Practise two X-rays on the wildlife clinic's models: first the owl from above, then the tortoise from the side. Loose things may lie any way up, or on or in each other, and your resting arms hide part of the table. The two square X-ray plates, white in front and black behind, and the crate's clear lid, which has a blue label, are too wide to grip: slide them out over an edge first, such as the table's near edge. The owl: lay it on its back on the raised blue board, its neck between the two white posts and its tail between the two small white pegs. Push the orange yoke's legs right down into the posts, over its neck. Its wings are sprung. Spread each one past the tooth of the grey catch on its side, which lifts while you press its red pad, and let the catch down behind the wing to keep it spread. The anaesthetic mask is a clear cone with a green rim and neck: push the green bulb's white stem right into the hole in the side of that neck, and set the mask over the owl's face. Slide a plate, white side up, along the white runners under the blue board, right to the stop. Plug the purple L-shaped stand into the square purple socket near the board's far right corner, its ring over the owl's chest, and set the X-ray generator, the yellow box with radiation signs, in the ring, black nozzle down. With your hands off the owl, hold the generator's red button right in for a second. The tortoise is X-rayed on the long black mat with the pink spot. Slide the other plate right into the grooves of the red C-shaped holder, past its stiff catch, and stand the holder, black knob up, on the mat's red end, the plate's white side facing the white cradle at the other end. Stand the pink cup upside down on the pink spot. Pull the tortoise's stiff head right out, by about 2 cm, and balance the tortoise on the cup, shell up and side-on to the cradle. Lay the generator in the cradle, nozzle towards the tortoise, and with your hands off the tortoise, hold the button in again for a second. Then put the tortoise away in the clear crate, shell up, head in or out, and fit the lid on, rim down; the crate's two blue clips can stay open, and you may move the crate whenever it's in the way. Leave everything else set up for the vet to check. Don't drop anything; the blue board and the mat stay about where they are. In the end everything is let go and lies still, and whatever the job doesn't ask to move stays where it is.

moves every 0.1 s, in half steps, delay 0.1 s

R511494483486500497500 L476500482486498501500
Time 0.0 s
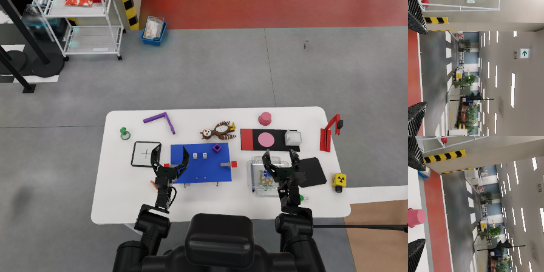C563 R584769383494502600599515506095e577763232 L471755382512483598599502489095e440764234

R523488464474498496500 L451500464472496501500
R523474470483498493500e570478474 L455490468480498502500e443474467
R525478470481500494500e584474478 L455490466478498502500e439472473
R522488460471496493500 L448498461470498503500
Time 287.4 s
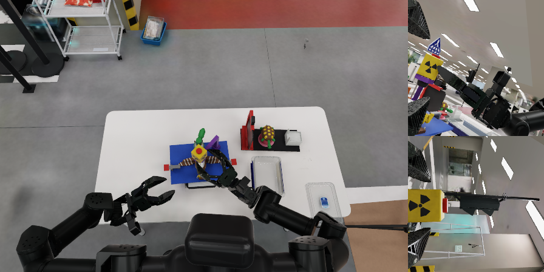C563 R498757365426475562565496576069e611749279 L475760336589483542530591473085e384715261

R498500504502500500460
R500500502502500500460
R500500500500500500460
R500500500500500500460
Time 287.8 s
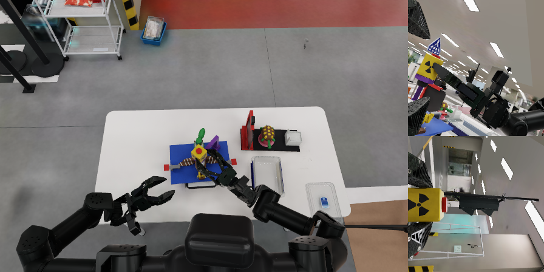C563 R498757366425474562565496576048e610750279 L475760336589483542530591473085e384715261

R500500500500500500460
R500500500500500500460
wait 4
R500472500
R498446500
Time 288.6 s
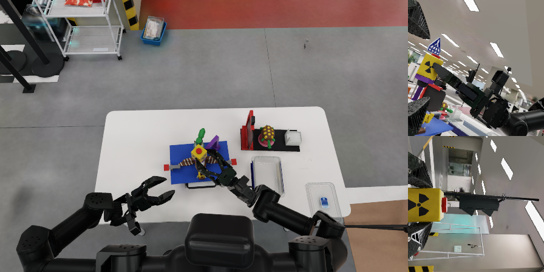C563 R497756366425475562565496576048e610749279 L475760336589483542530591473085e384715261

R500424498
R504422498
R534454503500510500490
R563484508500520500490
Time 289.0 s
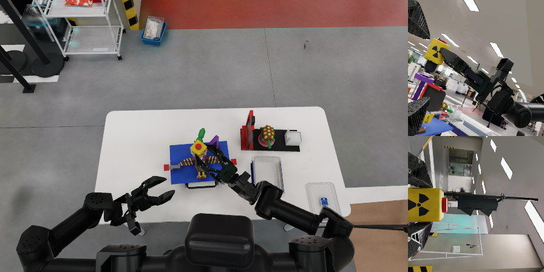C563 R498744366426475563566496575048e615745280 L475760336589483542530591473085e384715261

R573508507498522498490e529490461
R573512505498522500490e524492460
R575512507498524500490
R573516507498522498490
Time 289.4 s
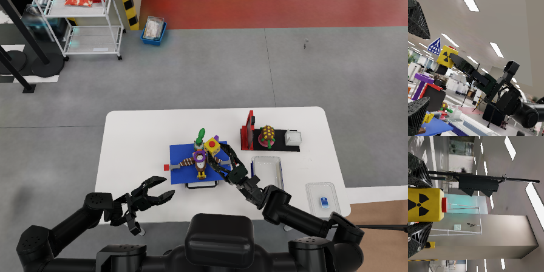C563 R513745368437476574577497564048e621742274 L475760336589483542530591473085e384715261

R549508504500514500490
R549508506496516502490
R561512511494522503490
R571516512492524503490
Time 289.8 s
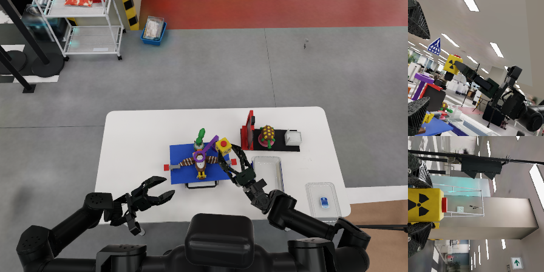C563 R524748370448478582585498553048e624740270 L475760336589483542530591473085e384715261

R569516512490524505490
R570516516487526509490
R551510511489520509490e502502478
R549512514487520509490e500504478
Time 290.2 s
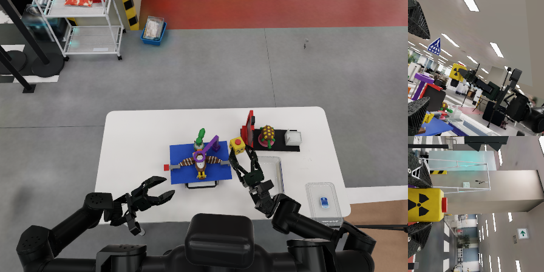C563 R538751373464483592593506537048e626739267 L475760336589483542530591473085e384715261

R560516519481526514490
R560516521479528516490
R554514521480526518490
R550514522480524518490
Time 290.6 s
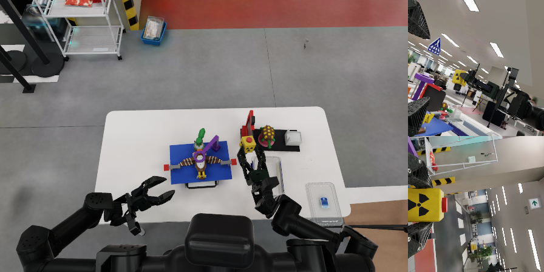C563 R550756377483494598597519518048e626739264 L475760336589483542530591473085e384715261

R548512522480524518490
R548510524480524518490
R548508524480524520490
R548506524480526520490
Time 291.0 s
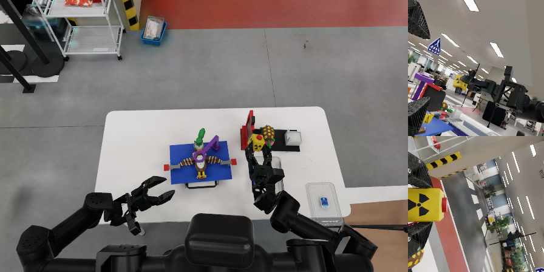C563 R561760382501510600595532496048e625740265 L475760336589483542530591473085e384715261

R546508524480526518490
R547506526480524518490
R549506528480524518490e485514511
R549504528482524518490e481516514
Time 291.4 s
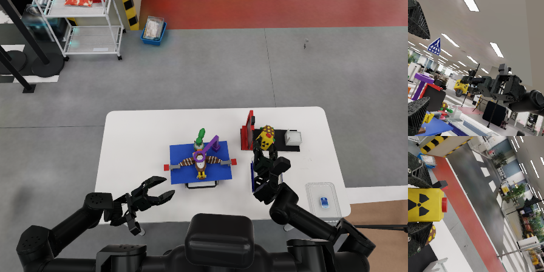C563 R572765386517528595587541472048e624742268 L475760336589483542530591473085e384715261

R551508526480526520490
R553510525480526518490
R551506528482526518490
R551508528480526518490
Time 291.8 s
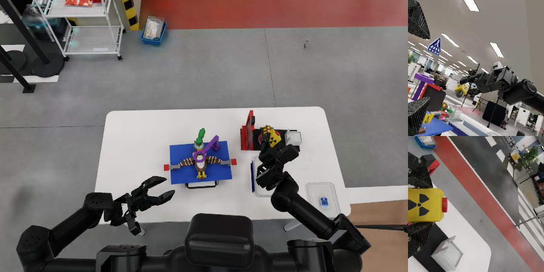C563 R582768390529546584574546450048e620744272 L475760336589483542530591473085e384715261

R551508530480526518490
R553506529482526518490
R551508528480526518490
R553510527480526518490e470504545
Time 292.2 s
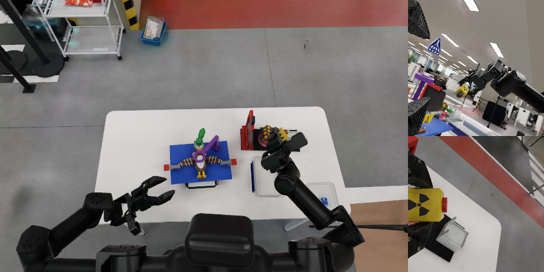C563 R592772395536563569557544430048e616744279 L475760336589483542530591473085e384715261

R553508529480526518490e470500549
R551512528478526518490
R551510530480526518490
R551508530480526518490
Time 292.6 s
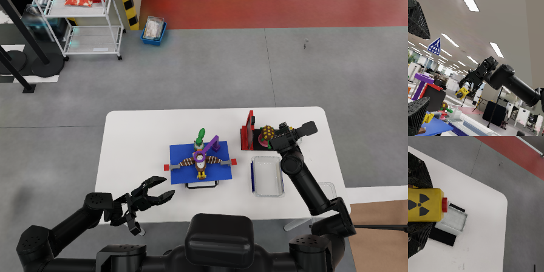C563 R603776399538578550537537415048e612742289 L475760336589483542530591473085e384715261

R553510527478528518490e528412570
R571502528479528510490
R563506526479526514490
R556512525479526516490
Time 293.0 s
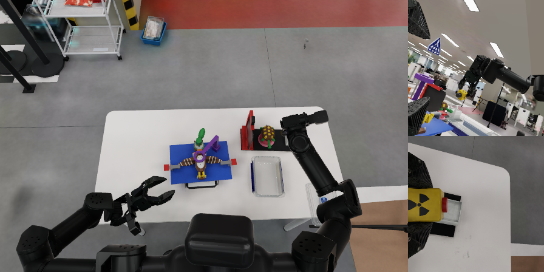C563 R612780404533590529515526405048e613730302 L475760336589483542530591473085e384715261

R548512524479524516490
R530506517487516509490
R513512511494508505490
R503524506
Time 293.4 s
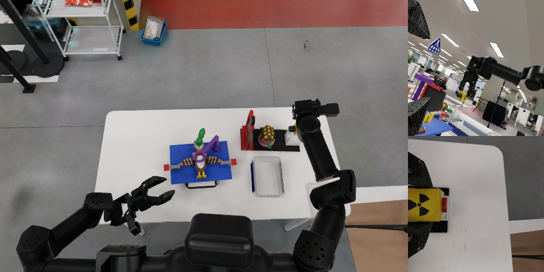C563 R621783407528595514500515401048e607722312 L475760336589483542530591473085e384715261

R502530502496502502490e495488509
R500524502e497486510
R510512501
R510512501
